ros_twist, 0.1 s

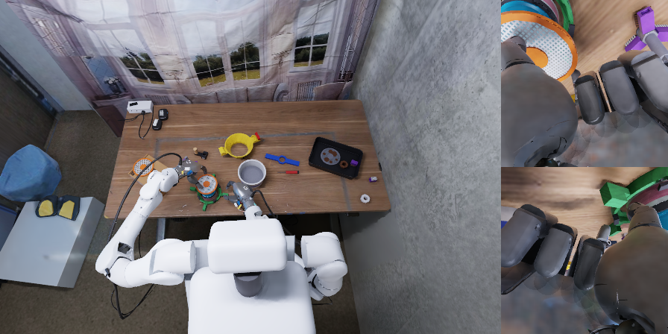R 391 102 51, 16 55 -82, -97 26 -2, 32, tips -51 -146 231, -49 -187 232, -17 -148 130, 6 -146 128, 25 -145 122. L 441 222 100, -17 1 -99, 98 -11 -17, 72, tips -88 126 220, -90 211 218, -37 148 124, -17 150 123, 3 155 118. Camera -130 -5 1335, 46 -2 -89, -5 -100 -1

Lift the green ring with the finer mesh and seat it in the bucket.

right_twist: {linear: {x: 0.000, y: 0.000, z: 0.000}, angular: {x: 0.00, y: 0.00, z: 0.00}}
right_gripper: {position: 0.035}
right_thumb: {thumb_x: 0.000, thumb_y: 0.000, thumb_z: 0.000}
right_index: {index_x: 0.000, index_y: 0.000, index_z: 0.000}
right_middle: {middle_x: 0.000, middle_y: 0.000, middle_z: 0.000}
right_ring: {ring_x: 0.000, ring_y: 0.000, ring_z: 0.000}
right_little: {little_x: 0.000, little_y: 0.000, little_z: 0.000}
left_twist: {linear: {x: -0.023, y: 0.001, z: 0.002}, angular: {x: 0.00, y: 0.00, z: 0.00}}
left_gripper: {position: 0.075}
left_thumb: {thumb_x: 0.000, thumb_y: 0.000, thumb_z: 0.000}
left_index: {index_x: 0.000, index_y: 0.000, index_z: 0.000}
left_middle: {middle_x: 0.000, middle_y: 0.000, middle_z: 0.000}
left_ring: {ring_x: 0.000, ring_y: 0.000, ring_z: 0.000}
left_little: {little_x: 0.000, little_y: 0.000, little_z: 0.000}
